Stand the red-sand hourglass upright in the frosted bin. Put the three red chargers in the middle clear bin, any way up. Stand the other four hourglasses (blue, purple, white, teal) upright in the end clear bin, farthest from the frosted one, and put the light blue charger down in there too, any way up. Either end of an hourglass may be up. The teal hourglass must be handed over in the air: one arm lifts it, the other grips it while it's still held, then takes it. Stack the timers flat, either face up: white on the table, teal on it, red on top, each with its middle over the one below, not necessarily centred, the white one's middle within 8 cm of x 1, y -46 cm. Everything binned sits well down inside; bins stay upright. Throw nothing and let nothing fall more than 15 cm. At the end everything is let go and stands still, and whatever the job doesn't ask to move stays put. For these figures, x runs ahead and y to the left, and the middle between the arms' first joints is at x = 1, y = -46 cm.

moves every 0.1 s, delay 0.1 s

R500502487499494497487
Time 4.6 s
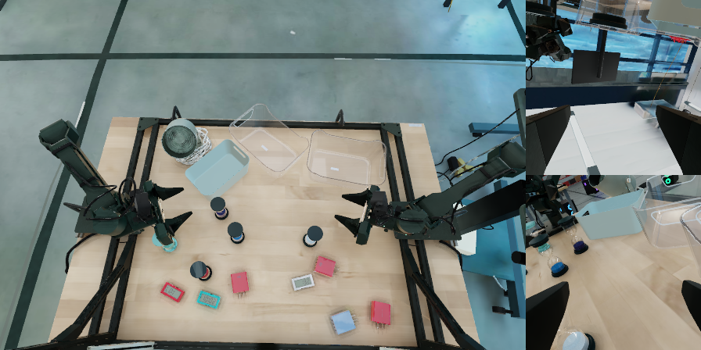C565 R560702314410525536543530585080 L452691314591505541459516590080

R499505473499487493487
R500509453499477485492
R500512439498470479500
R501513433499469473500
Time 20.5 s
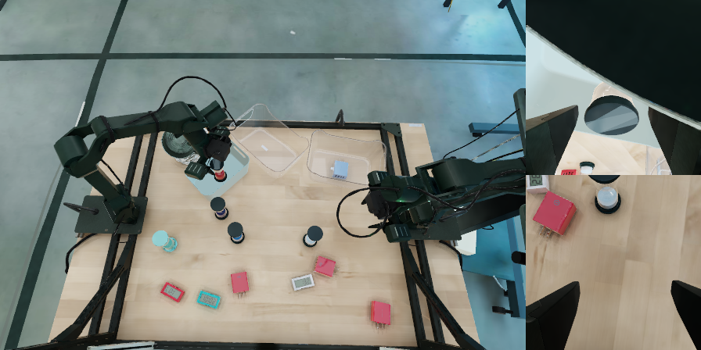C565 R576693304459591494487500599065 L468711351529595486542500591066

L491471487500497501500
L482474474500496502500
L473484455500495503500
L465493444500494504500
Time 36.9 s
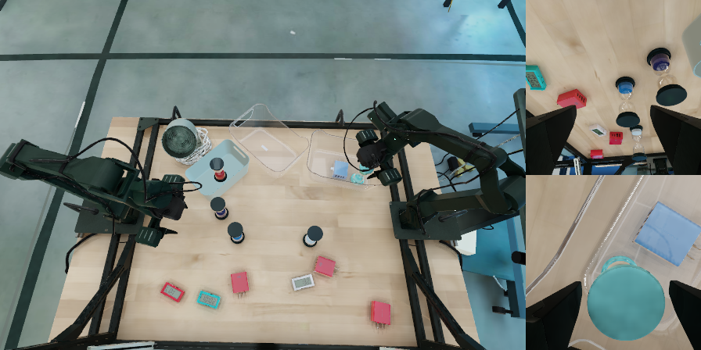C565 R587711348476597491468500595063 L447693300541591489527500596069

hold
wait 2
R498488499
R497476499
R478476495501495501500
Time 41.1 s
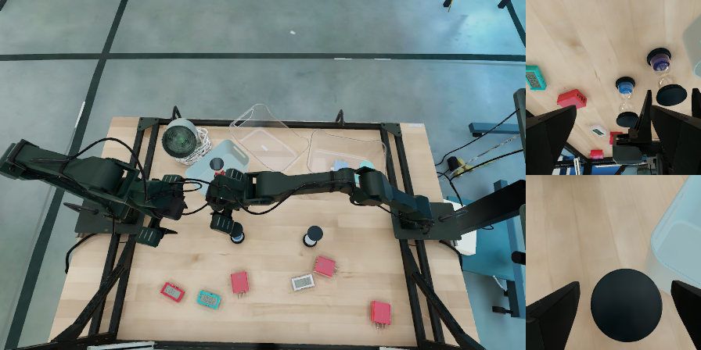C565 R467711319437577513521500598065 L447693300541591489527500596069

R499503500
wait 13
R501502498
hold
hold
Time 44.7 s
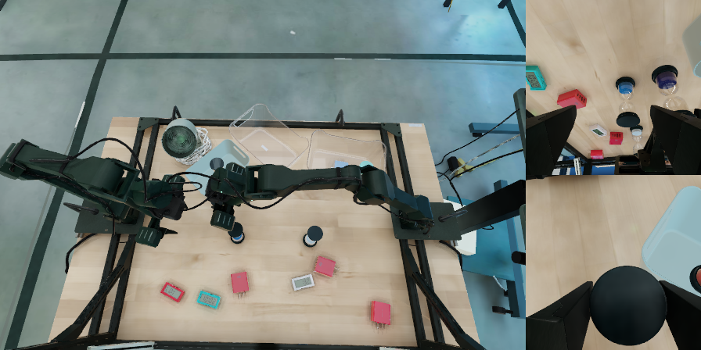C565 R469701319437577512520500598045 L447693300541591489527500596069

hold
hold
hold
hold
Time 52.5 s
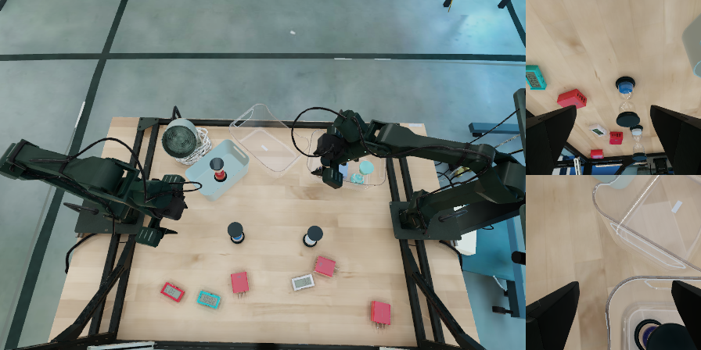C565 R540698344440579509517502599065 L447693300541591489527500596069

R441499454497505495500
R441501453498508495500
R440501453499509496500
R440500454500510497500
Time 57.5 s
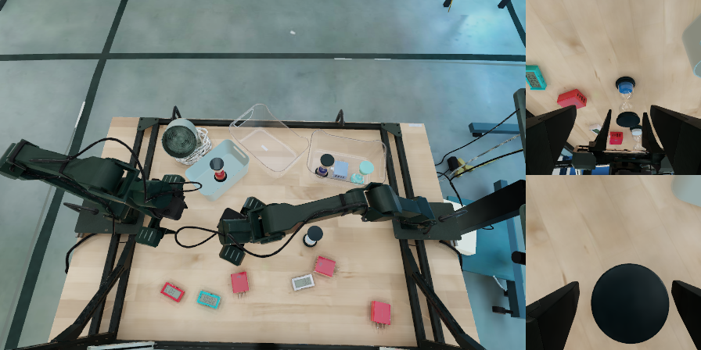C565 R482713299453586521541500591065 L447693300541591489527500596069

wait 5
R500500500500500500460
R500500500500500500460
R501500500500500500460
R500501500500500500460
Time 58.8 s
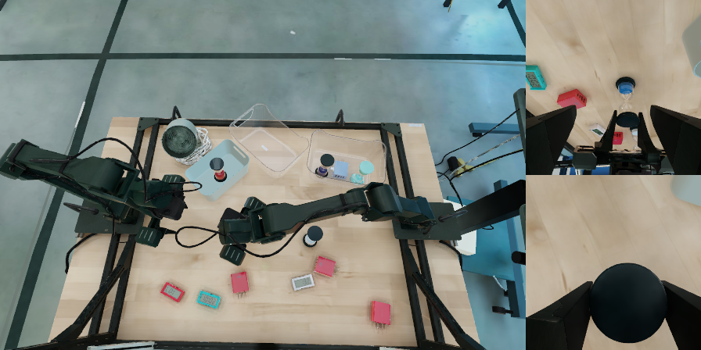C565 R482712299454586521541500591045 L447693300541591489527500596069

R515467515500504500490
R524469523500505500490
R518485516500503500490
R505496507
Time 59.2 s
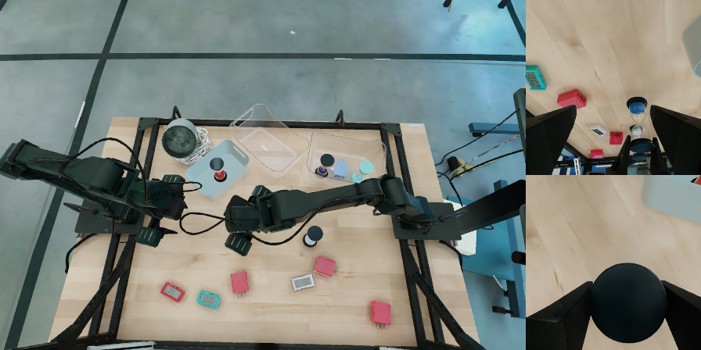C565 R488701305454586523545500589045 L447693300541591489527500596069

R500502500
hold
hold
hold
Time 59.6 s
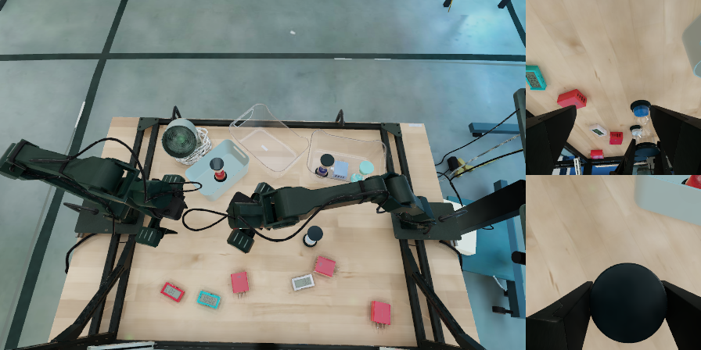C565 R489700305454586523545500589045 L447693300541591489527500596069

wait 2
R510495510499502500490
R521490520499505499490
R536484535500509499490
R545481543500511500490
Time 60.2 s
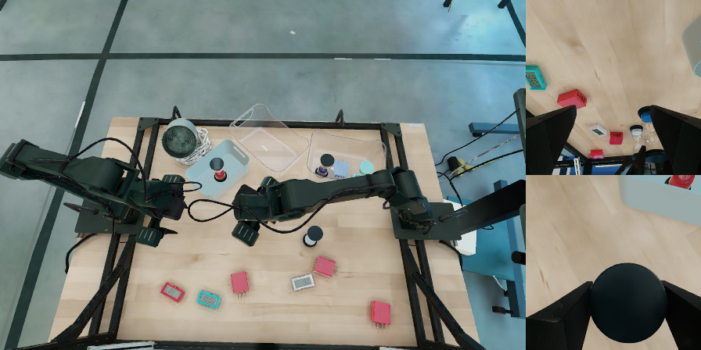C565 R495697310456586524549501587045 L447693300541591489527500596069

R550482547501513500490
R550481547500514500490
R550481546500514500490
R550481547500515499490
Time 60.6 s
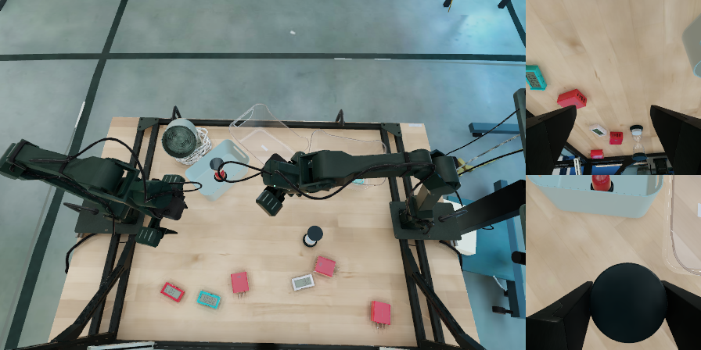C565 R514689329460586532564501577045 L447693300541591489527500596069

R550480547500517499490
R551480547500518499490
R552483547500519500490
R552485547500520500490
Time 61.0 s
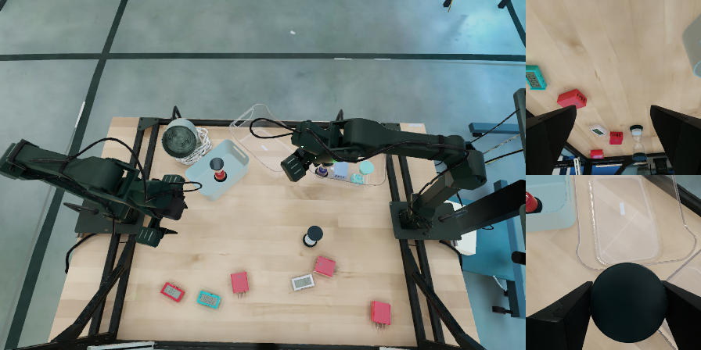C565 R534680348469586540580500560045 L447693300541591489527500596069

R551493546500521500490
R551501546500522500490
R539518535500517500490
R527529524500512500490
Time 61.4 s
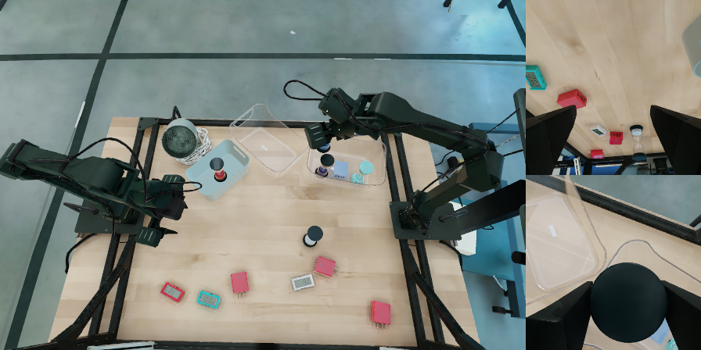C565 R554679366482586548594500535045 L447693300541591489527500596069

R511547511500505500490
R505559505
R500553500
R500542500
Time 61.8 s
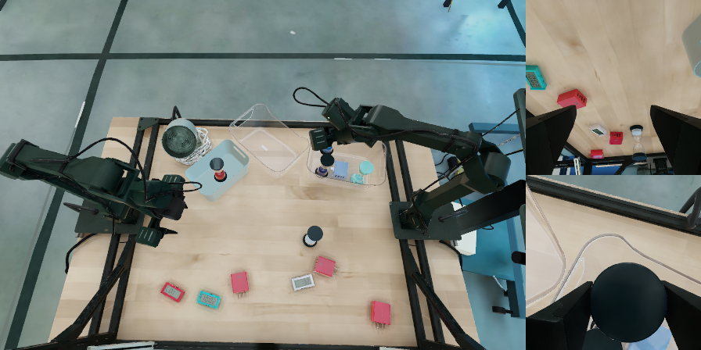C565 R559697370486586549596501527045 L447693300541591489527500596069

R499529500
R500522500
R501515500
R500511500
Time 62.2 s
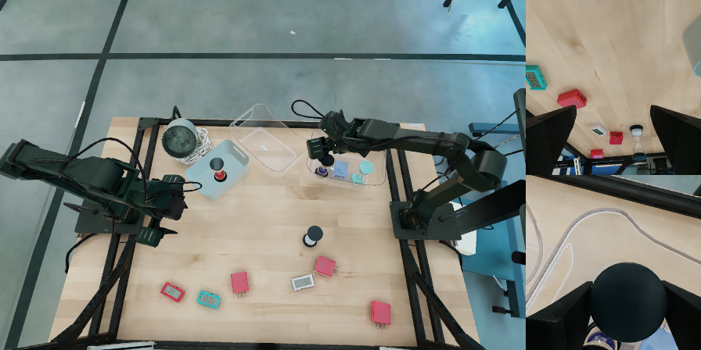C565 R559708370485586549596501527045 L447693300541591489527500596069

R500505501
R500502500
R501502500
hold
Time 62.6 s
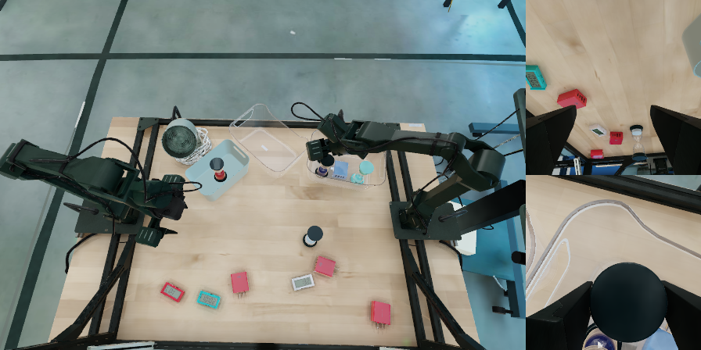C565 R559711370485586549596501527045 L447693300541591489527500596069

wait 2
R501500500500501499521
R500500500500500499521
R500500500500500500519
hold
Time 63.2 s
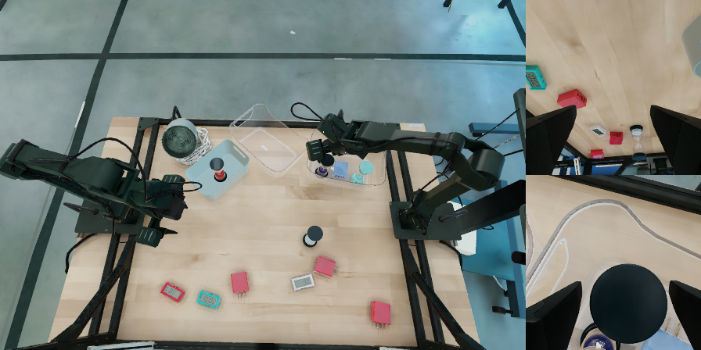C565 R559711371486586549596500527063 L447693300541591489527500596069

hold
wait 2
R500488499
R500475497
R496469481498497500500
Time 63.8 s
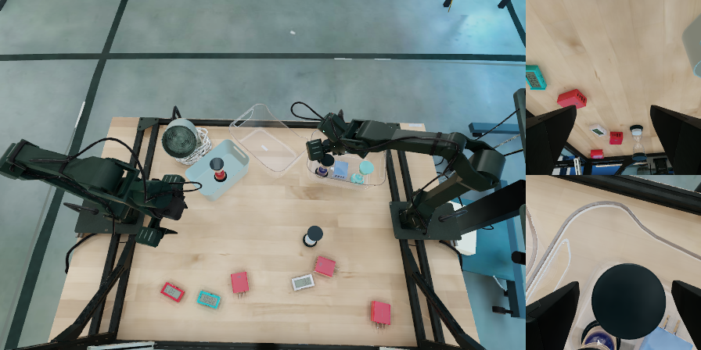C565 R559708370486586549596500527065 L447693300541591489527500596069

R492473465496494500500
R486484444494491500500
R484494431493488500500
R483501423491487498500
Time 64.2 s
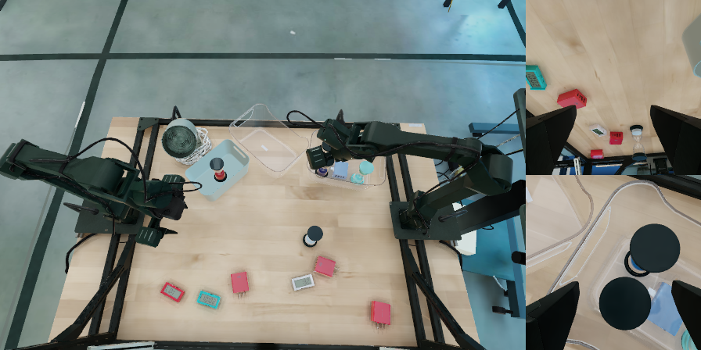C565 R555699354482589542593502536065 L447693300541591489527500596069

R484501425491487497500
R483501425492487496500
R484502425493487495500
R484503430495488496500
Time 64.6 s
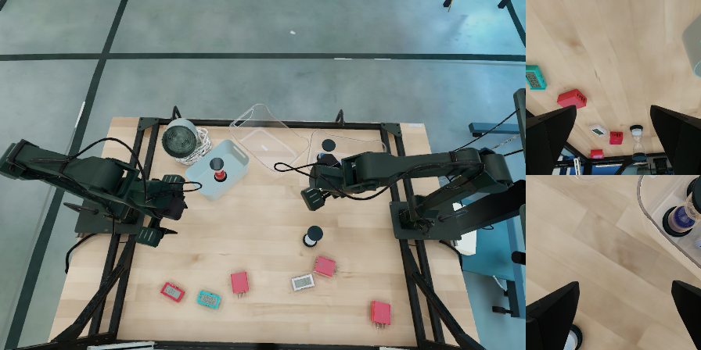C565 R548699323480594528585503553065 L447693300541591489527500596069

R486506433496488496500
R489508453498492497500
R493509469499495498500
R496506488
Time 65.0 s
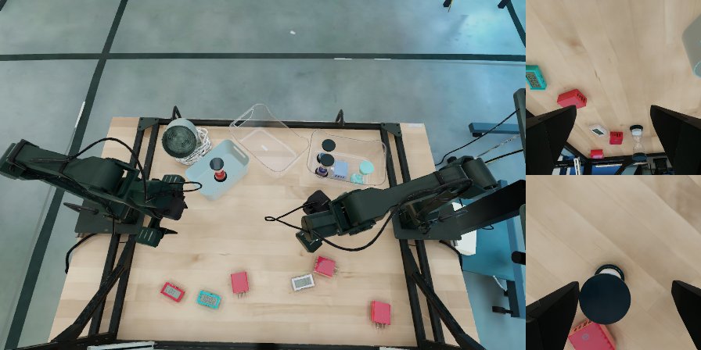C565 R543702300482596521577501564065 L447693300541591489527500596069

R498502496
hold
hold
hold
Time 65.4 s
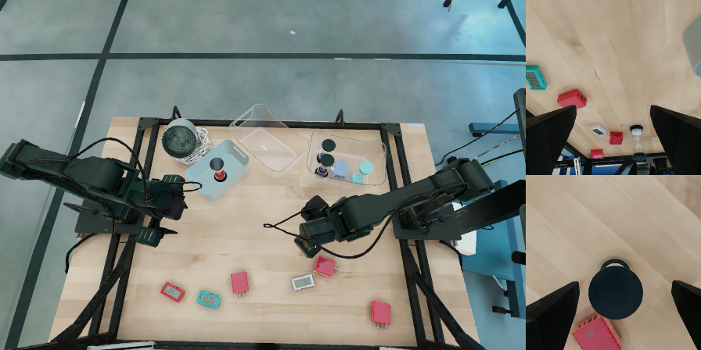C565 R542703298482596521576500565065 L447693300541591489527500596069

hold
R498513496
R497525492499499499500
R499528493
R500521497
R500510500
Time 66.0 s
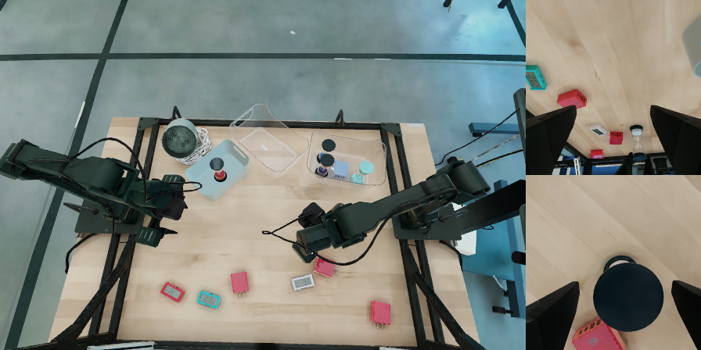C565 R542711296483596520576500566065 L447693300541591489527500596069

R500503501
hold
hold
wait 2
R501501500501500500460
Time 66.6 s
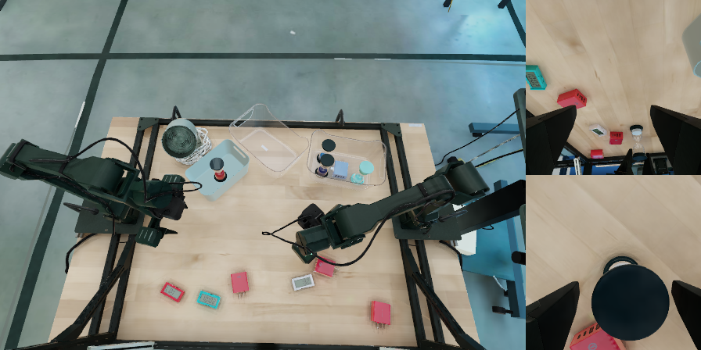C565 R542713296482596520576500566065 L447693300541591489527500596069

R501500500500500500460
R500500500500500500460
R500500500500500500460
R500500500500500500460
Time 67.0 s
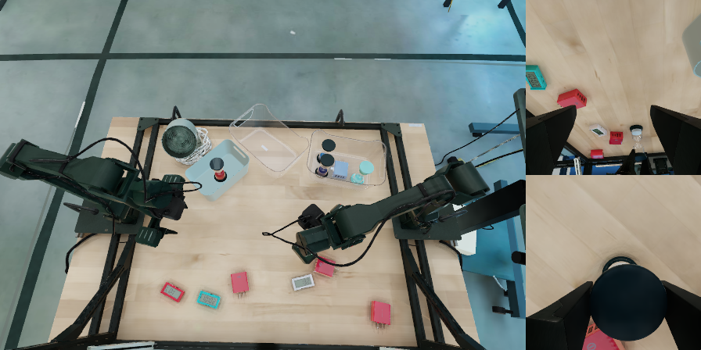C565 R542713296482596520575500566045 L447693300541591489527500596069

R500500500500500500460
R502487502
R504474505
R510467515
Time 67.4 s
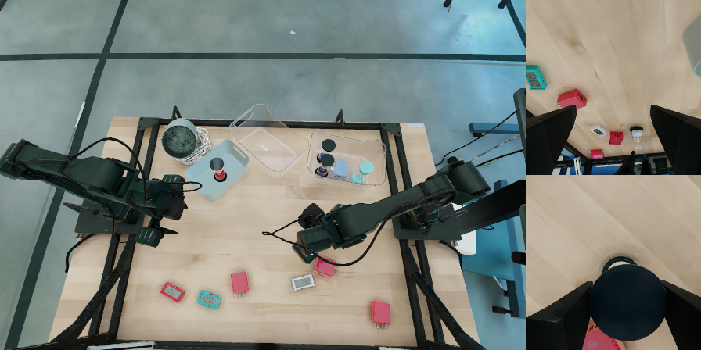C565 R542710296482596520575500566045 L447693300541591489527500596069

R516469524
R511482516
R504495505
hold
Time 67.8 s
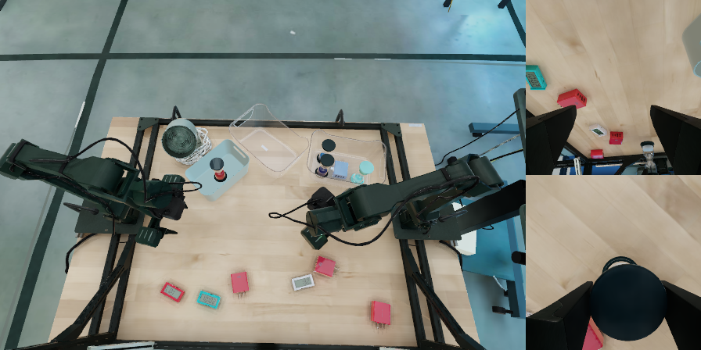C565 R547700302482596520575500566045 L447693300541591489527500596069

hold
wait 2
R509492513499500499490
R518484526
R530478543500502499490
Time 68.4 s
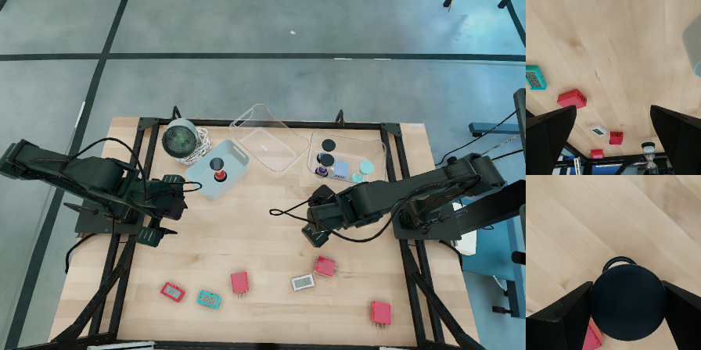C565 R548699305483597519576501565045 L447693300541591489527500596069

R539475553500504499490
R542473557500505499490
R542472556500506499490
R541473556500509500490
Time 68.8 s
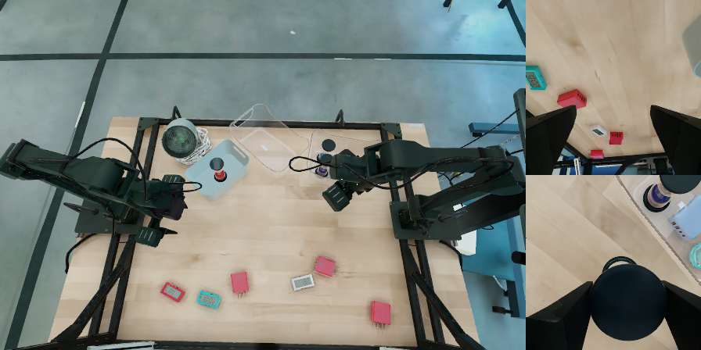C565 R563688326485597520579500561045 L447693300541591489527500596069

R542475557500511501490
R543481558501514501490
R544487558501516500490
R537503549501514500490
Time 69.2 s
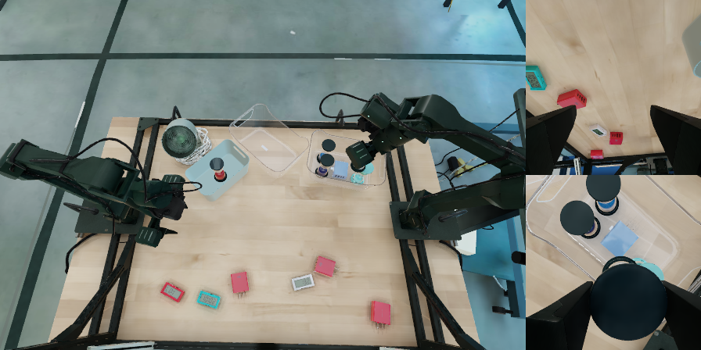C565 R580679350487597522589501546045 L447693300541591489527500596069

R529517539501510500490
R515541522501504499490
R507556510
R501556502
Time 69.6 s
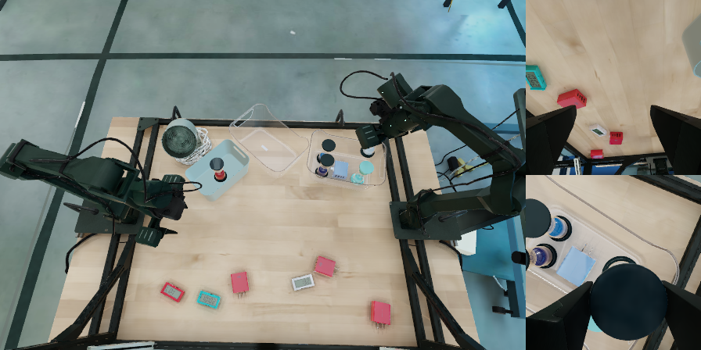C565 R590689363490596525593500536045 L447693300541591489527500596069

R501548501
R500534500
R500525500
R499515500
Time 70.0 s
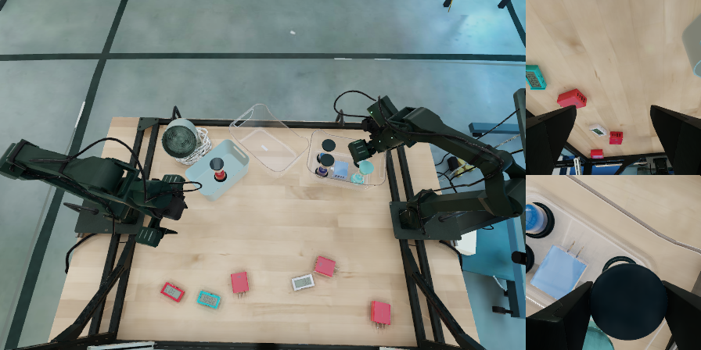C565 R591707363490596525593500536045 L447693300541591489527500596069

R500512500
R499506500
R499502500
hold
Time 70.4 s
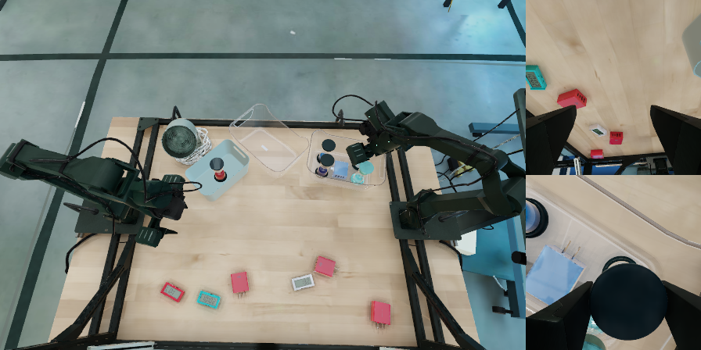C565 R591711363490596525593500536045 L447693300541591489527500596069

hold
hold
R500500500500500501521
R500499501500500500521
R500500500500500500519
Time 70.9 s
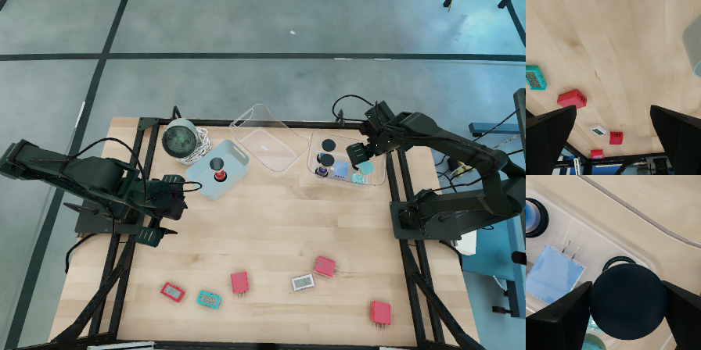C565 R591711363490596525593500536054 L447693300541591489527500596069

hold
hold
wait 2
R500488499
R500475499
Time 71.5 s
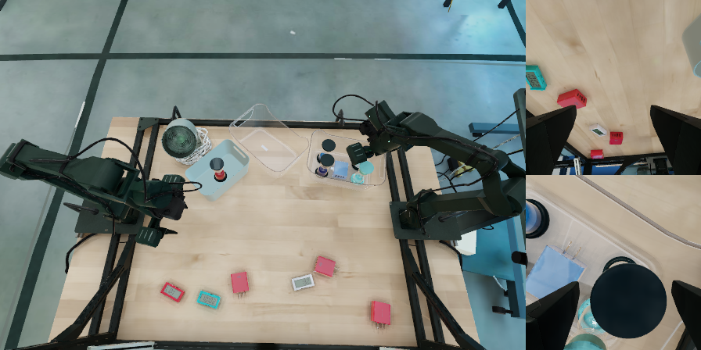C565 R590710363490596525593501536065 L447693300541591489527500596069

R495469487499497500500
R489469476499493500500
R481483455499486500500
R475496442500480500500
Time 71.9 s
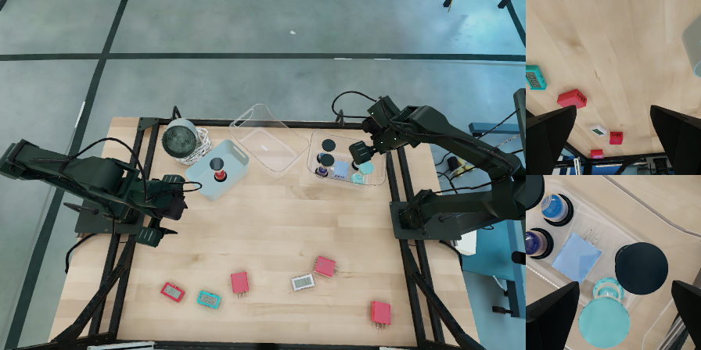C565 R587699356488596524590501543065 L447693300541591489527500596069

R471510433499476499500
R471514433499475499500
R472517433499475499500
R472518434499476500500
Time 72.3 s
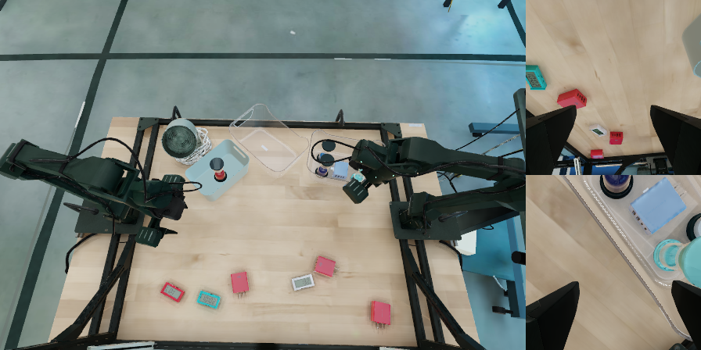C565 R576702330482597518572501570065 L447693300541591489527500596069

R471519433499479500500
R471519433500481499500
R471517433500484500500
R471516434500486501500
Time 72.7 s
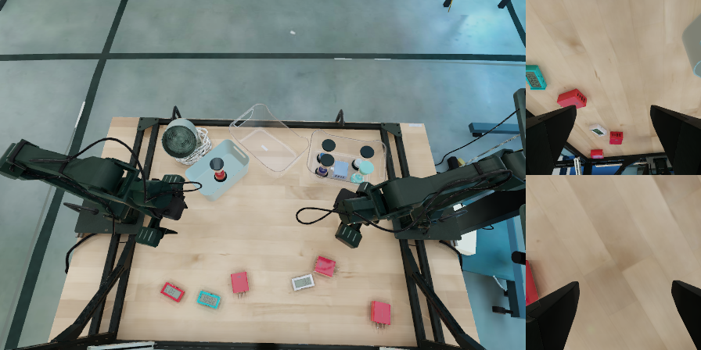C565 R565709303479597512549500587065 L447693300541591489527500596069

R473518439500490501500
R475521443500492500500
R483520461500495500500
R489516474500497501500
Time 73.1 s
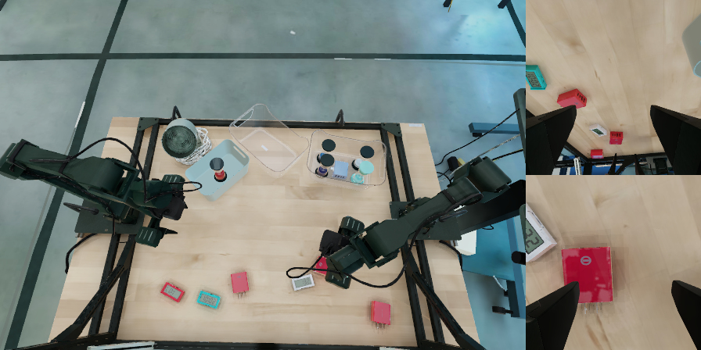C565 R555717280477597509536500593065 L447693300541591489527500596069

R496510490
R499503497
hold
hold
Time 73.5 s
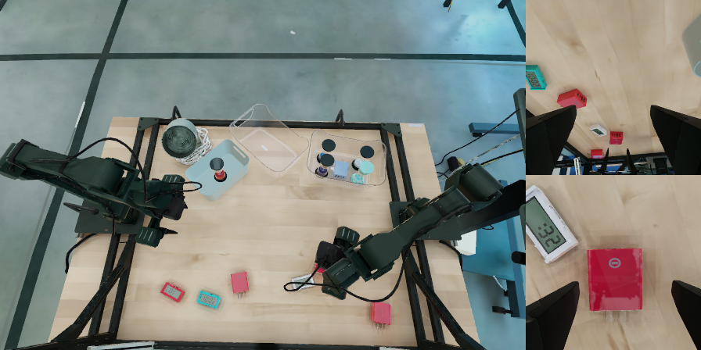C565 R553721276476597509535500594065 L447693300541591489527500596069

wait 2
R498513496500499499500
R494524492
R497526495
R499520498500499500500
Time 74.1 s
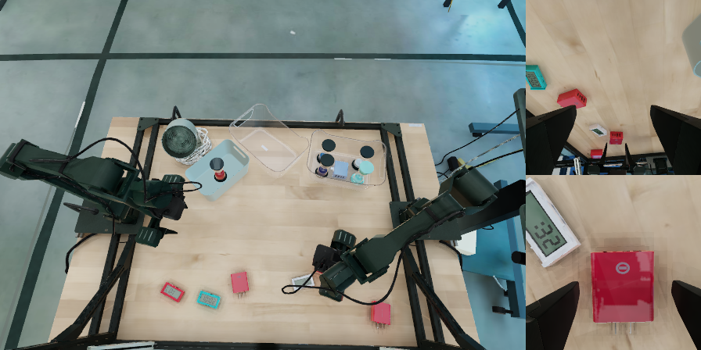C565 R552726274476597509534500594065 L447693300541591489527500596069

R500511500
R500504500
hold
hold
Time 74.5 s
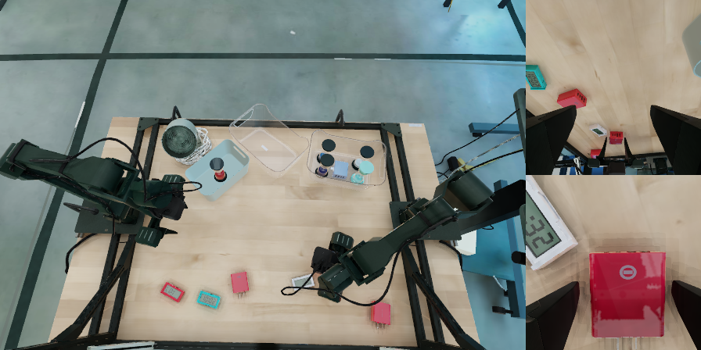C565 R552730274476597509534500594065 L448693300541591489527500596069

R501500499500500500460
R501501500500500500460
R500500499499500500460
R500500500500500500460
